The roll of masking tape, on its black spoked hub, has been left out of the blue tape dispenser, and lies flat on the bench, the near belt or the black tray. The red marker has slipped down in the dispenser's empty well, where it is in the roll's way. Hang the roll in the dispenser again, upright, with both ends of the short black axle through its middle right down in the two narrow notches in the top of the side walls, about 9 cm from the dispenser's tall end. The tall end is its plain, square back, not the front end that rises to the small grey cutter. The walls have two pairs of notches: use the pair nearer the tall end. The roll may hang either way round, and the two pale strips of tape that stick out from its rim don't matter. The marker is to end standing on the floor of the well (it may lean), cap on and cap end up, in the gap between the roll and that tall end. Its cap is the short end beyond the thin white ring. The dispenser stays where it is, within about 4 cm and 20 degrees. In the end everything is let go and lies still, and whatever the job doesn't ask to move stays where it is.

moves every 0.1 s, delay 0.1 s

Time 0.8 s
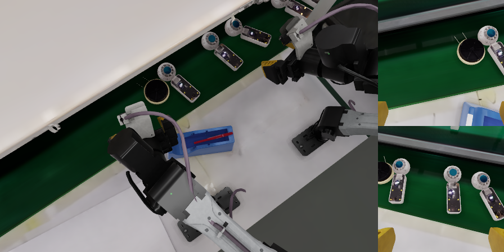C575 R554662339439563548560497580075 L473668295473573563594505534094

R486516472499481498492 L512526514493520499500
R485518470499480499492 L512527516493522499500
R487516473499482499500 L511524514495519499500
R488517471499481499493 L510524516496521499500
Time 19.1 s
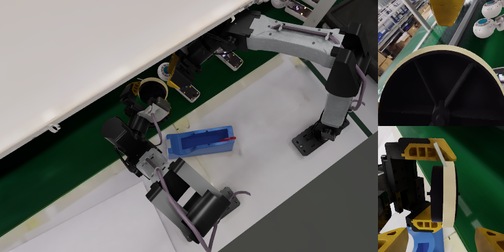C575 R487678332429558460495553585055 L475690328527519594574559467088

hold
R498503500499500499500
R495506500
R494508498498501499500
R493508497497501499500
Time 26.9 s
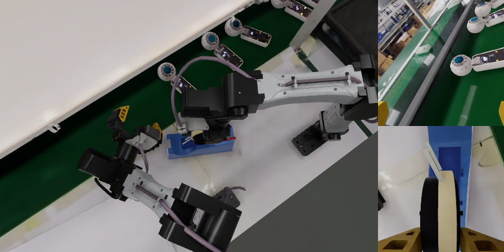C575 R516687296485598488485510598029 L469686308528519594574559466093

R502502502
R502502501
R501502500
hold
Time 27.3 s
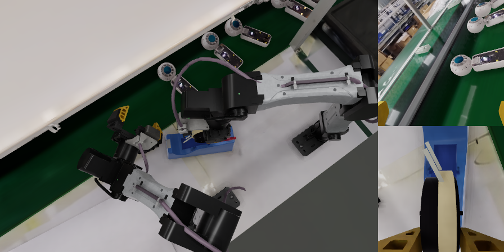C575 R516688296485598490486508599029 L469686308528519594574559466093

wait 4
R501504499
R502507499
R501510499
R499509499499499501490
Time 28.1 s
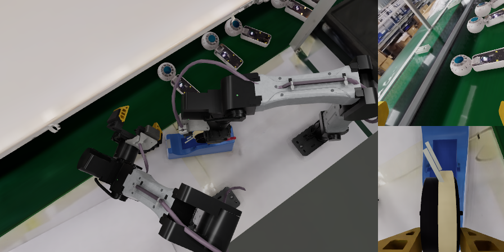C575 R517691296487599490487508599029 L469686308528519594574559466093

R499509498
R499509498
R499509498
R499508497
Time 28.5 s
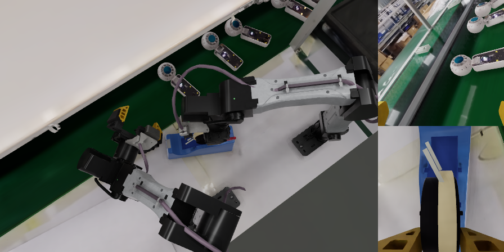C575 R517695296488599490487508599029 L469686308528519594574559466093

R496505497
R493503497500499504490
R494502498500499503490
R500503499
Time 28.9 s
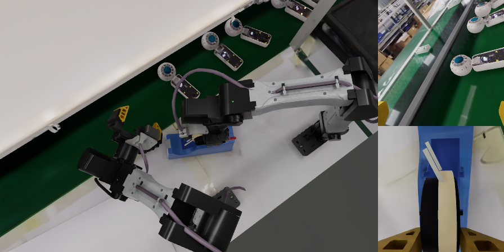C575 R516697296486599490486508599029 L469686308528519594574559466093

R502503499
R501502499500499500490
R501500499
R502501499
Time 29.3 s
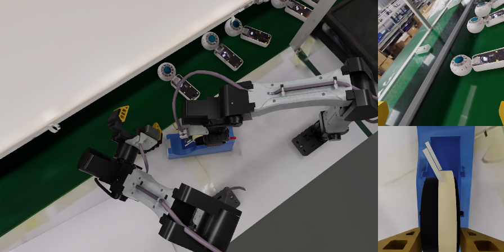C575 R517699296487599490486508599029 L469686308528519594574559466093

R502501499499499499490
R503502499
R503502499
R503502499
R503502499
R503501499
R503502499
R503502499
R503501499
R503501499
R502500499
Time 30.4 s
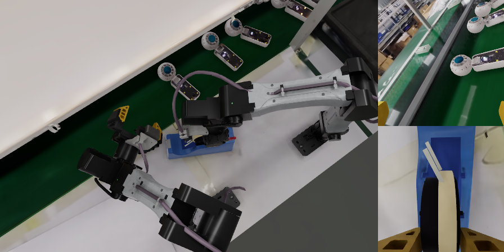C575 R516699296487599490485508599029 L469686308528519594574559466093

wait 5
R501500500
R501499502
R501499501500501500490
R501500501
hold
R501502501
R501503500
R501505500
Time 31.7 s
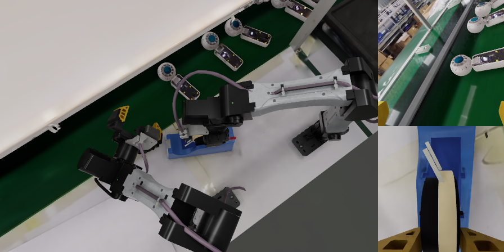C575 R517699296486598490485508599029 L469686308528519594574559466093

R501507501
R501509501
R501511501
R502512501
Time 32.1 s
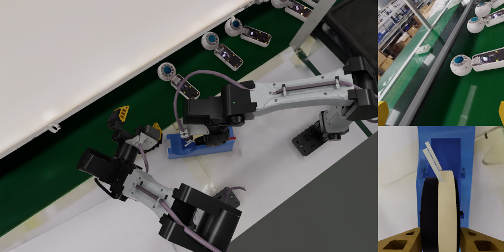C575 R517699296485598489485509599029 L469686308528519594574559466093

R502513501
R502513500
R502513500501500497490
R502513500501500497490
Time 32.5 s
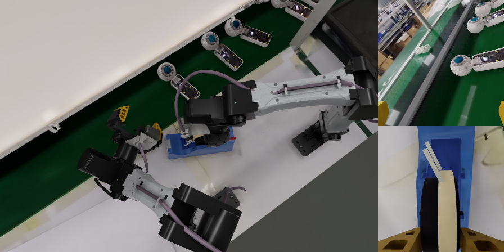C575 R517699296484598489485509599029 L469686308528519594574559466093

R502513500501500497490
R502513500501500496490
R502513501501500496490
R501513500501500497490
R501513500501500497490
R501513500501500496490
R502513501501500496490
R501513500501500497490
R501513500501500497490
R501513500501500496490
R502513500501500496490
R501513500501500497490
R501505502501501498490
R500498503501501500490
R500498504
R500499504
R500499504
R500499503
R500499503
R500500503
R500501503
R501503503
R501505502
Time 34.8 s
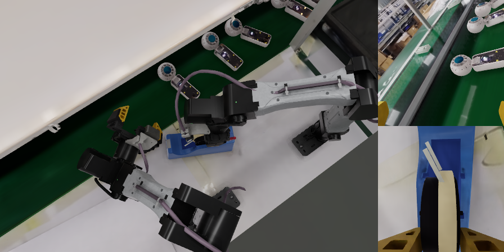C575 R517699296483598489485509598029 L469686308528519594574559466094

R501506502
R501508502
R501510501
R501511501
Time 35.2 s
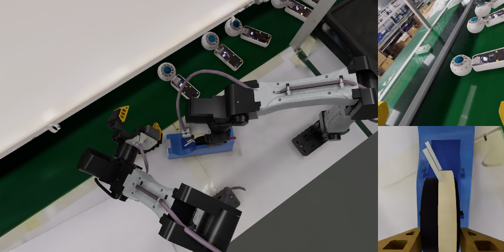C575 R517699296481598488485509598029 L469686308528519594574559466094

R501513501
R501514502501501497490
R502515502501501497490
R502515502502501497490
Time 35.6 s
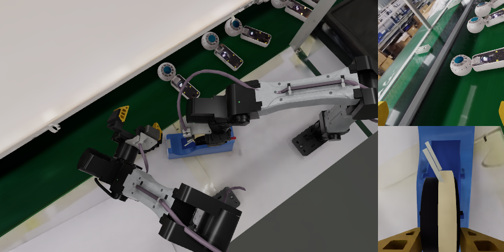C575 R517699296480597488485509598029 L469686308528519594574559466094

R503515502502500496490
R502515502502501496490
R502515502502501496490
R502515502502501496490
R502515502502501496490
R502515502502501496490
R502515502502501496490
R502515502502501496490
R502515502502501496490
R502515502502501496490
R502515502502501496490
R502515502502501496490
R501506502502501498490
R500498502502501500490
R499498503
R499498504
R499498503
R499499503
R499498503
R499499503
R499499503
R499498503
R499498503
R499498503
R499499502
R499498502
R499499502
R499498502
R499499502
R499499502
R499499502
R499498503
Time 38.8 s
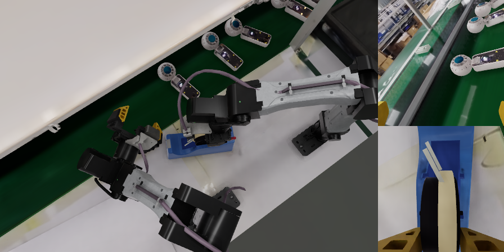C575 R517699296480597488485509599029 L469686308528519594574559466094

R499497504
R499498504500501501490
R497499503
R496499503
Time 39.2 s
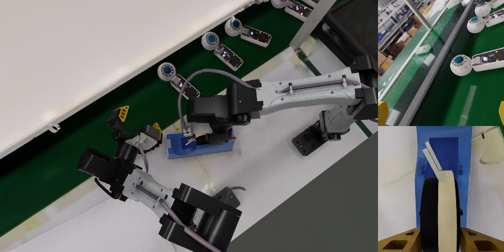C575 R518698296481598489486508599029 L469686308528519594574559466094

R496499503
R496499503
R496499503
R496499503
R497499503
R497499502
R498499502
R498499502
R498499502
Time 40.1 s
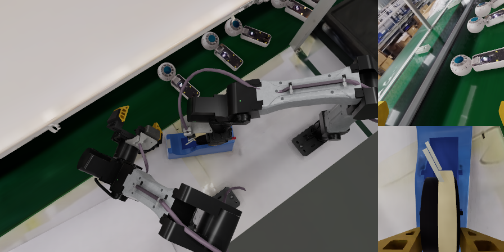C575 R518698297481598488486509599029 L469686308528519594574559466094

R498500502
R499500502
R499500502
R499500502
R499500502
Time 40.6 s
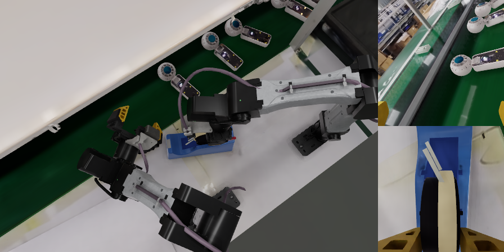C575 R518698297481597488486509599029 L469686308528519594574559466094

R499500502
R499500502
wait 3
R499502502
R499503502501501499490
R500504502
R500505502
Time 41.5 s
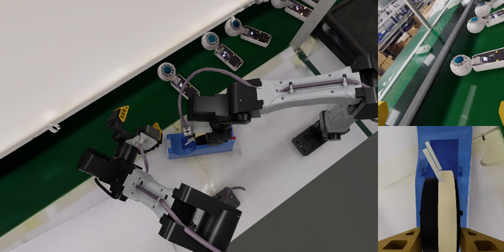C575 R517699297480597488486509599029 L469686308528519594574559466094

R501506502
R501508502501501497490
R501509502502501496490
R502510502502501496490
R502511502502501495490
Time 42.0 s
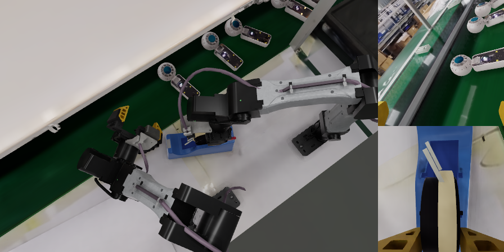C575 R517699296480597488486510598029 L469686308528519594574559466094

R502512502502501495490
R502513502502501495490
R502513502502501495490
R502513502502501495490
R502513502502501495490
R502513502502501495490
R503512502502501495490
R503507503502501496490
R503504502502501497490
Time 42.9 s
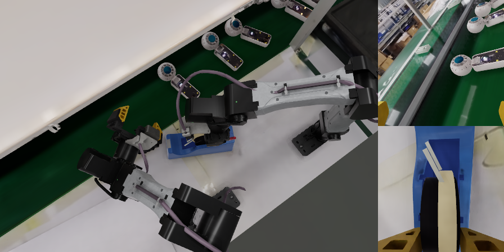C575 R517702296482598488486510598029 L469686308528519594574559466094

R501501502
R501500502
R501500502
R501500502
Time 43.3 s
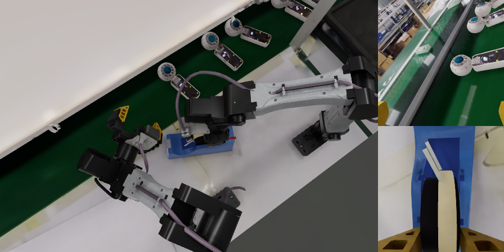C575 R517702296483598488486510599029 L469686308528519594574559466094

R501499502
R501499502
R501499502
R501499502
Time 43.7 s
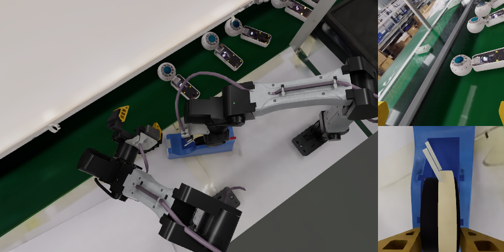C575 R517702296483598488486509599029 L469686308528519594574559466094

R501499502
R501499502
R501499502501500500518
R501499502501500500518
R501499501500500500515
R496498492495499502500
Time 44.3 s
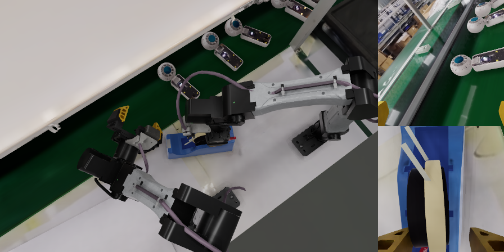C575 R518703299486599493487505599046 L469686308528519594574559466094

R496498492495499502500
R496498492495499502500
R496487493496499502500
R497477494496499502500
R497462495496499502500
R496452495496499503500
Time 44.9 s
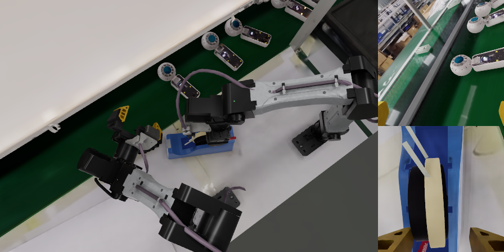C575 R519697300488599494488505599046 L469686308528519594574559466094

R496446494496498505500
R497444491495498505500
R498459490495497504500
R497475489495497504500
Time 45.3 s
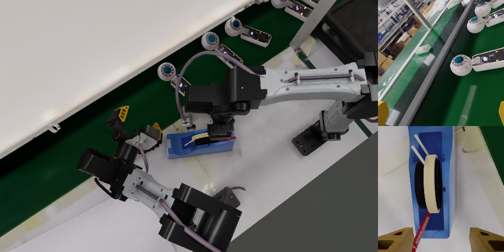C575 R518683301485599494489504599046 L469686308528519594574559466094

R500489488495497502500
R501493488495497501500
R501493488495497501500
R501493488495497501500
